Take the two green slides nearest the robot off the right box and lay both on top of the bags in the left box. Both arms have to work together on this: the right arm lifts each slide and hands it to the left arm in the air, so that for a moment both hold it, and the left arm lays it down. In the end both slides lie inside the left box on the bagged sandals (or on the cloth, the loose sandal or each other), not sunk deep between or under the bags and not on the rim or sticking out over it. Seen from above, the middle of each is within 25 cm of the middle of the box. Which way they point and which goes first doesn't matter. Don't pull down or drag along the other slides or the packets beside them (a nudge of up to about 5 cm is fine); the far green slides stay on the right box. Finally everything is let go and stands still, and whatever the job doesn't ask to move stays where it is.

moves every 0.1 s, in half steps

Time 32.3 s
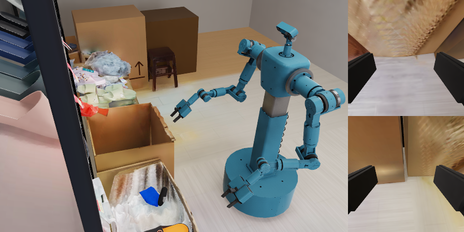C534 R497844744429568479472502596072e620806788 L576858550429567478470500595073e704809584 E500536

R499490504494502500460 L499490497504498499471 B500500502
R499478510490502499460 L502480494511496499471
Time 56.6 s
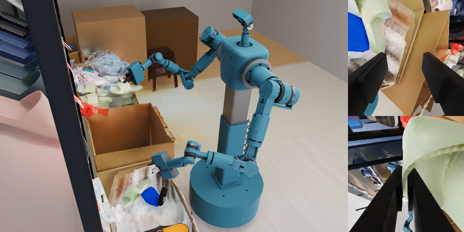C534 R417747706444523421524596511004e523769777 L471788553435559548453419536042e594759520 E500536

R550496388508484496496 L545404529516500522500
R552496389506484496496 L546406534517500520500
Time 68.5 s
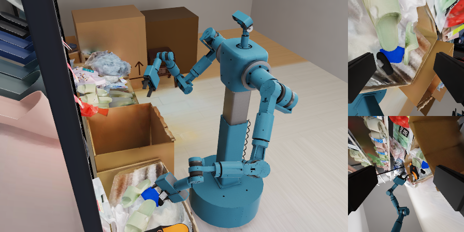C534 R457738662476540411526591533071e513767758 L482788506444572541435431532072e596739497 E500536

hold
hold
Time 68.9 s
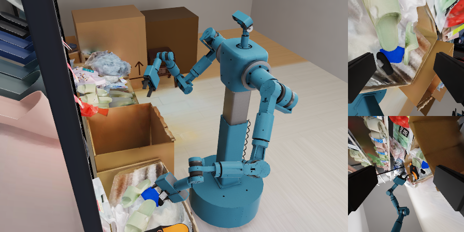C534 R457738662476540411526591533071e513767758 L482788506444572541435431532072e596739497 E500536

hold
hold
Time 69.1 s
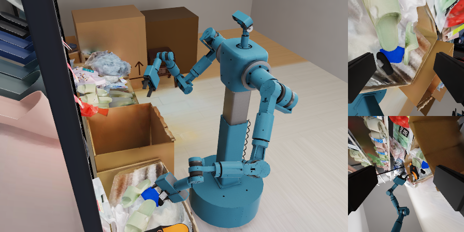C534 R457738662476540411526591533071e513767758 L482788506444572541435431532072e596739497 E500536

done
